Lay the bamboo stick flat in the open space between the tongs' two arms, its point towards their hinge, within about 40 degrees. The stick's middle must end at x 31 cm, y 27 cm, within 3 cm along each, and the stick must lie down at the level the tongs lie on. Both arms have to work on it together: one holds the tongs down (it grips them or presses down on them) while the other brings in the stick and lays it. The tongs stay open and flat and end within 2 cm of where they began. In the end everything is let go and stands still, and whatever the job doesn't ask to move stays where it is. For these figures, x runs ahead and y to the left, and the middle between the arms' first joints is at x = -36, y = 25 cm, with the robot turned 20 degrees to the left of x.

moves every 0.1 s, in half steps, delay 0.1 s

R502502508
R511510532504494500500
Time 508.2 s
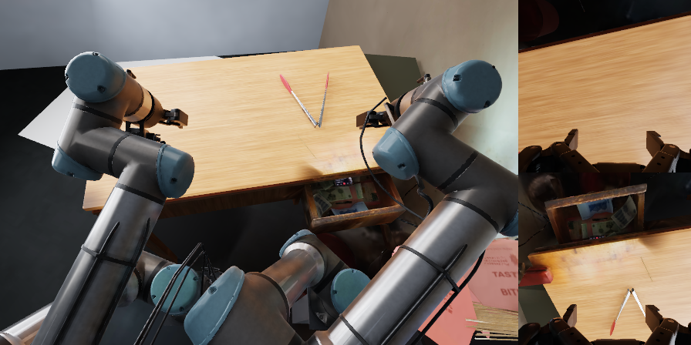C560 R580639367500587549400500499087 L442645371502589545400500504087

R519520568510488504500
R528538611514480504500
R533556649520472505500
R530574680526466507500
R522594701530460509500
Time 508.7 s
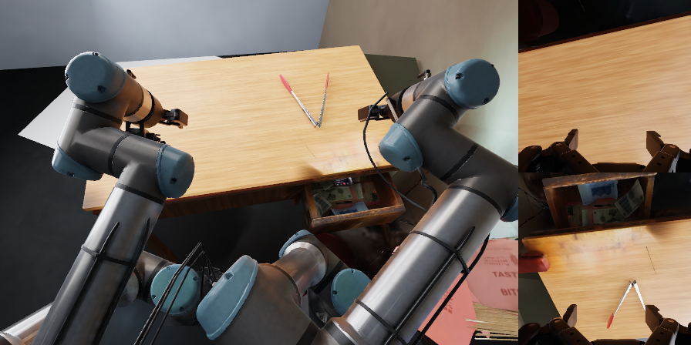C560 R583643379495585553400499492087 L442645371502589545400500504087

R509612710532456508500
R492628707534454509500
R477638693536454510500
R461642673534456509500
R450638646532458508500
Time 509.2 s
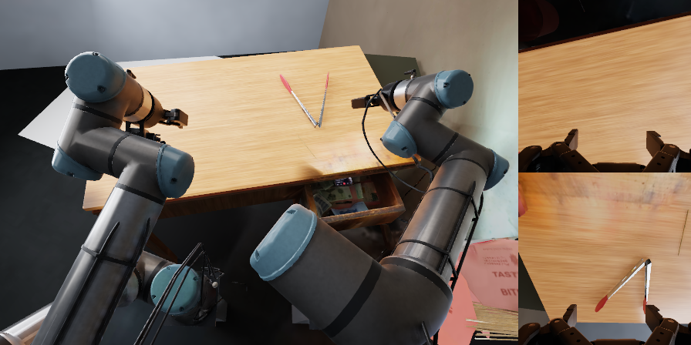C560 R584659410478574564405497470087 L442645371502589545400500504087

R444628618528464508500
R445608589525470506500
R455582562518478504500
R468554537512484503500
R480532521508490502500
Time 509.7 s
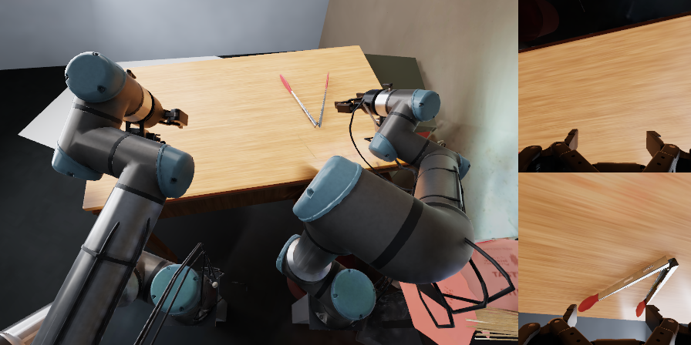C560 R577677427464564568411500454087 L442645371502589545400500504087

R489518510503494502500
R494508506
R496504502
hold
hold
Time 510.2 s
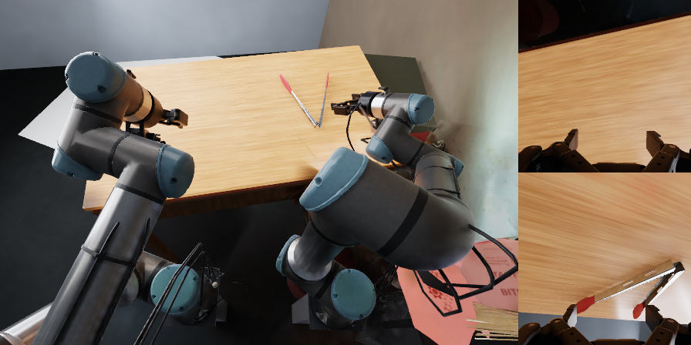C560 R575680429461562569413500451087 L442645371502589545400500504087

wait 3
L507500504
L524504515496496495500
L551508531491492492500
L588516552487488487500
L627524569480482483500
L666534581474478482500
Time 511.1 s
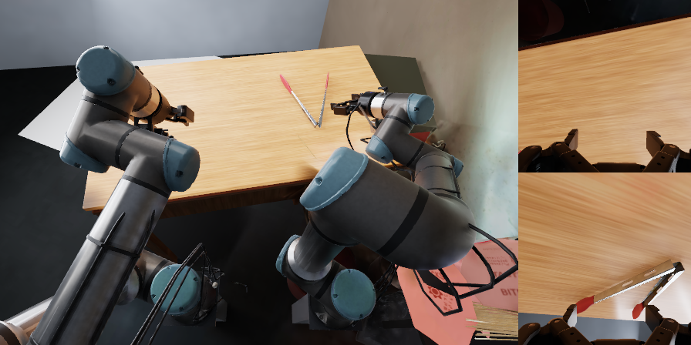C560 R575680429461562568413500451087 L447646374503591542400503501087

L702546587469472481500
L736560587465468481500
L690550565473474486500
L710562556470472488500
L726576545468470492500
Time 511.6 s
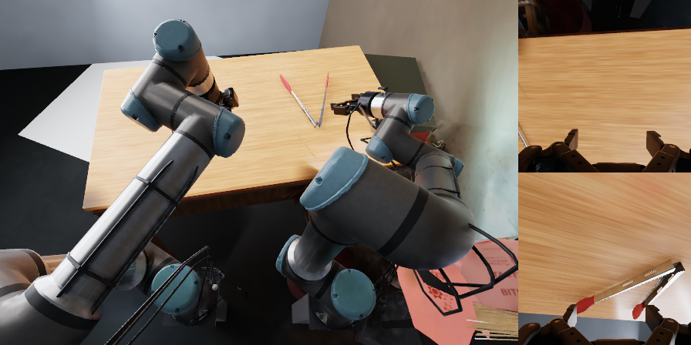C560 R575680429461562568413500451087 L475653386507595529402511487087

L757592534465464495500
L707576522472472497500
L717588509472470499500
L721596495473468502500
L731606483474466505500
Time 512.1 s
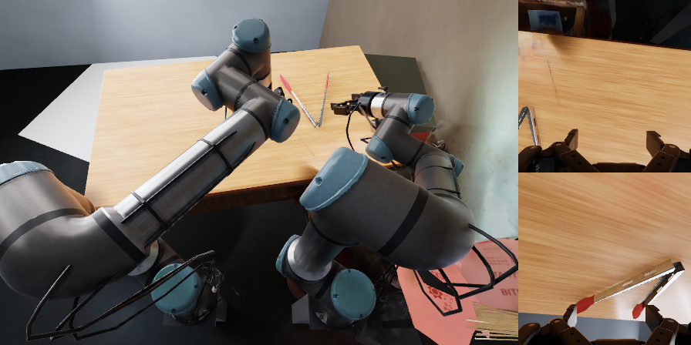C560 R575680429461562568413500451087 L508665391506599515405511470087

L683586481480474506500
L672586472481476507500
L654580468484478507500
L638574467486480508500
L609560471489484507500
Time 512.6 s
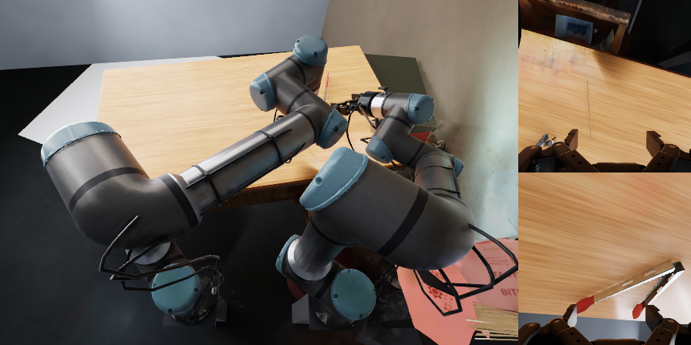C560 R575680429461562568413500451087 L536678388502600504411504455087

L575542478492488505500
L546526486496494502500
L524514491
L514506497
L507502500
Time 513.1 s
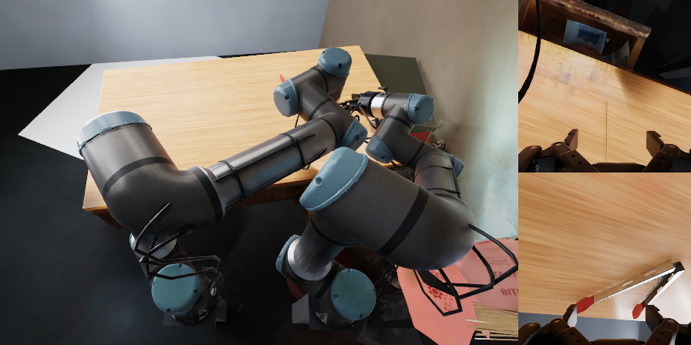C560 R575680429461562568413500451087 L547685385500600500413500450087

L504500500
hold
hold
hold
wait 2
R500502500500500500460 L502508497500500500460
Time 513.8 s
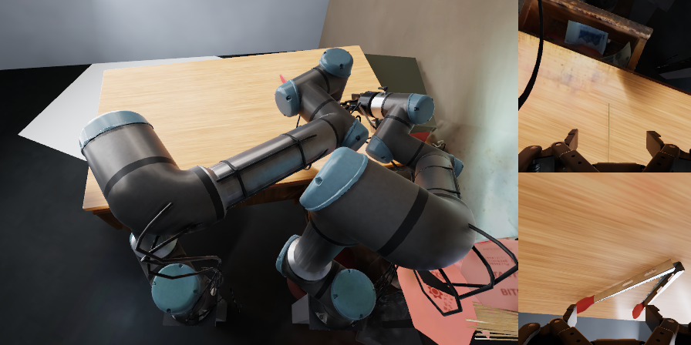C560 R575680429461562568413500451087 L548685385500600500413500450087

R500502500500500500460 L505514491500498500460
R500502500500500500460 L508522486500498500460
L509528485
R500502500500500500460 L510528483499500502460
R500502500500500500469 L508524486499500502460
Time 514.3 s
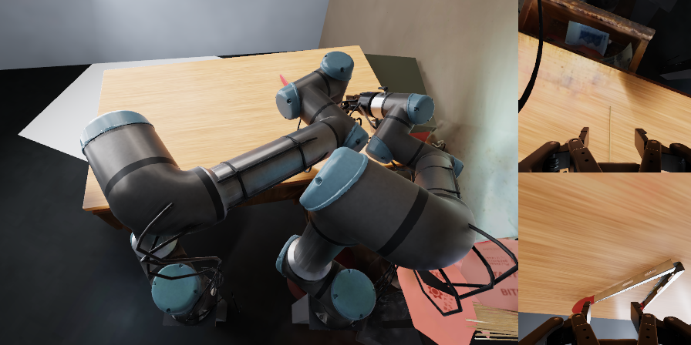C560 R575680429461562569413500451051 L549687384500600500414500450055

R500500500500500500477 L507524488499500502465
R500500500500500500477 L506522490500500500465
R500500500500500500492 L504522490500500500472
L504522490500500500484
L502520492
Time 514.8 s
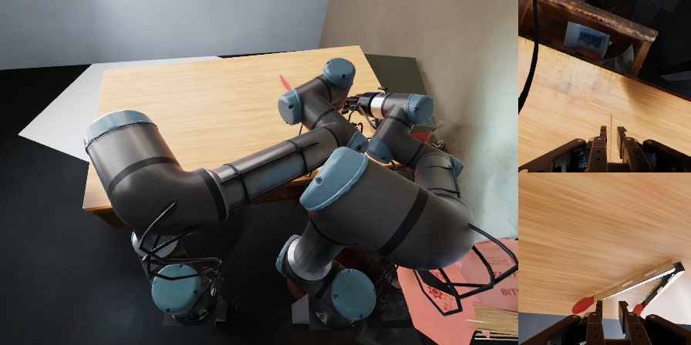C560 R575680429461561569413500451024 L550690383500600500413500450015

L501518494
L500518496
L499518497
L499516497
L499516497
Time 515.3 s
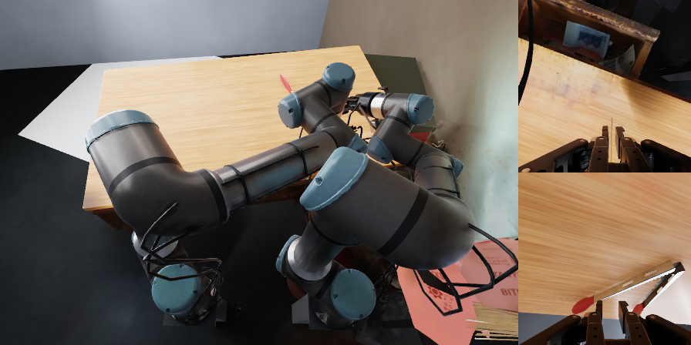C560 R575680429461562569413500451024 L551692382500600500413500450013

L498514499
L498512499
L498512499
L498512499
L498512499
